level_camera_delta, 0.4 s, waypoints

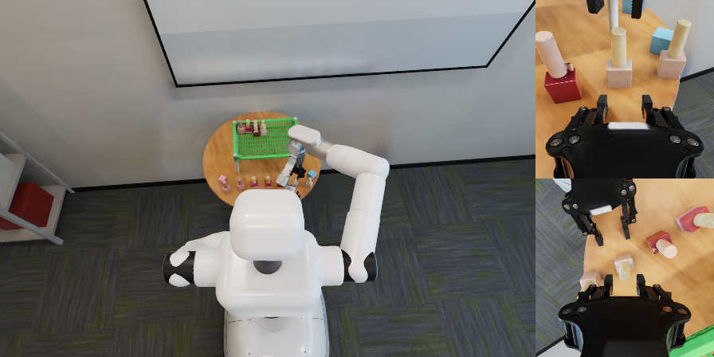R 99 1234 689, 0 100 0, -84 0 54, 28. L 88 1317 636, 29 44 85, 95 -1 -32, 36. Camera 1340, -2 88 48, 100 2 0

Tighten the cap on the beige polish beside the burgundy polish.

R501499501501415500501 L496501501500499500499
